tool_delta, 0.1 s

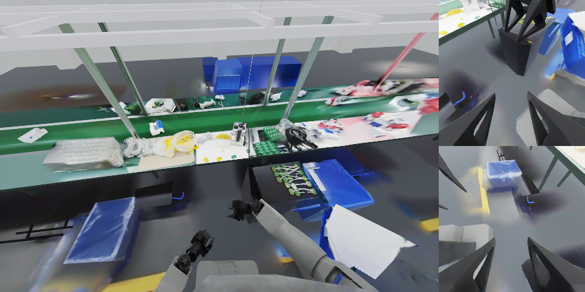R 61 939 261, -72 68 10, 12 -1 99, 58. L -64 948 133, 51 59 63, 74 7 -67, 58. Base. Camera 1028, 0 76 65, 100 0 0

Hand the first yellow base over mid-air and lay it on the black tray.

R500500500500500500499 L500500500500500500499 B510503496
